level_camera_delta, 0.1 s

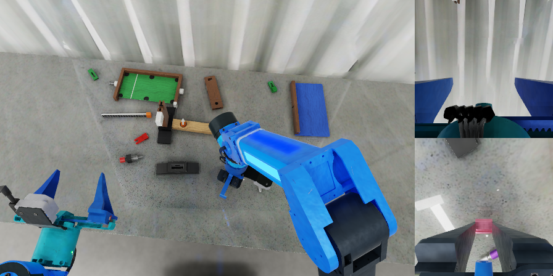R 69 718 191, 1 100 0, 43 0 90, 23. L -234 474 117, 8 9 99, -100 5 8, 84. Camera 750, 0 92 38, 100 0 0

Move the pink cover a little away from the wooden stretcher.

R497498497500506501490 L500500500
